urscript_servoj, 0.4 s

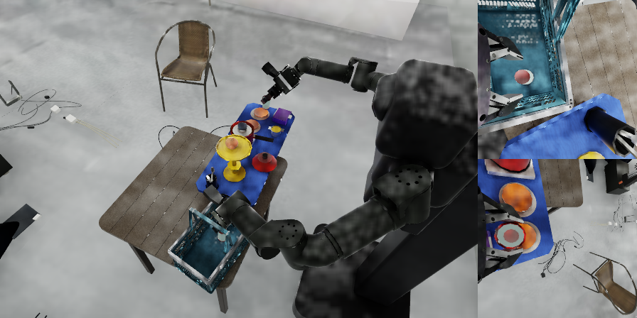R joints -46 -54 38 -71 -91 55 -33, 589 -449 252, 56 -12 -82, -21 -98 0, 48. L joints -67 45 -90 -78 96 50 19, 519 250 126, 29 -12 -95, -37 -93 0, 63. Camera 228 750 1192, 26 -60 -75, -92 -39 0
servoj([-0.8072, -0.9398, 0.6703, -1.2475, -1.5836, 0.9559, -0.5742]) # right
rq_move(141) # right
servoj([-1.1670, 0.7934, -1.5709, -1.3569, 1.6713, 0.8807, 0.3289]) # left
rq_move(104) # left

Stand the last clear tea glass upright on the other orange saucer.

servoj([-0.8315, -0.9210, 0.6834, -1.2104, -1.5553, 0.9589, -0.5500]) # right
rq_move(248) # right
servoj([-1.1589, 0.7841, -1.5770, -1.3422, 1.6605, 0.8686, 0.3189]) # left
rq_move(108) # left
